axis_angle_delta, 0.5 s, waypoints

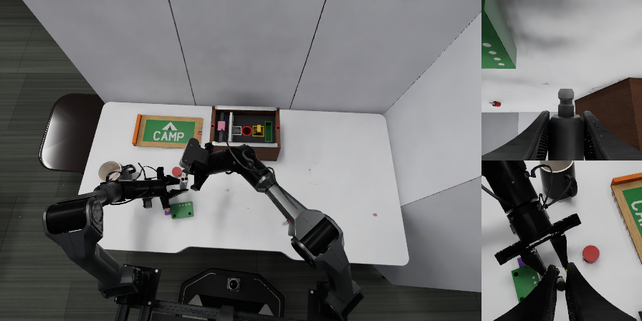R 323 160 229, 5 74 -67, 98 -16 -9, 7. L 312 203 75, 29 -77 -57, 95 32 4, 25. Camera 52 -18 996, 37 3 -93, 7 -100 0

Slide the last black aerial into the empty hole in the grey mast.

right position: -0.3 0.1 -0.9; rotation: 0.98 -0.08 -0.16 0.1; gripper: 0.0
left position: 0.1 0.1 -0.1; rotation: 0.93 -0.11 0.35 0.4; gripper: 0.0
